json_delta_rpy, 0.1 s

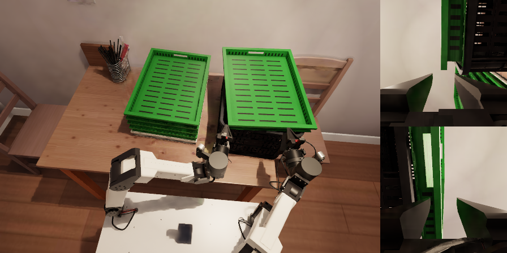R 278 -357 307, 100 7 -2, 2 -1 100, 37. L 276 -129 298, 98 -19 0, 0 -1 -100, 35. Camera -177 -16 1004, 54 3 -84, 8 -100 2

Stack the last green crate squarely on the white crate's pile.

{"right": {"position": {"x": 0.4, "y": -3.2, "z": -1.4}, "rotation": {"roll": -0.2, "pitch": 0.0, "yaw": -0.2}}, "left": {"position": {"x": -1.3, "y": -3.9, "z": 0.0}, "rotation": {"roll": -0.1, "pitch": -0.1, "yaw": 0.4}, "grip": 0.42}}
